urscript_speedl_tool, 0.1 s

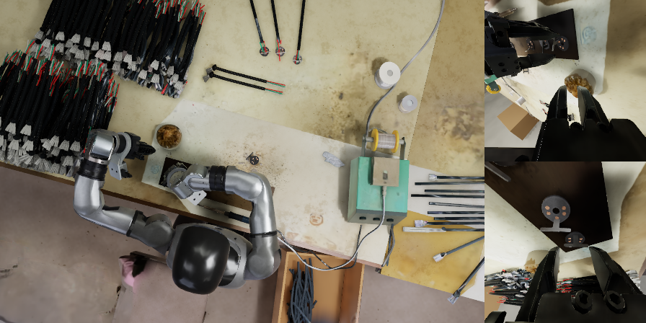R -202 1419 121, -28 91 30, -71 1 -71, 39. L -257 1362 176, 56 83 -1, -76 52 40, 13. Camera 1452, 0 99 10, 100 0 0

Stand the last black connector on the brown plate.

speedl(in_tool([0.044, -0.061, -0.066, -0.05, 0.06, 0.01]), a=5) # right
rq_move(134) # right
speedl(in_tool([0.000, 0.000, 0.000, 0.00, 0.00, 0.00]), a=5) # left
rq_move(213) # left
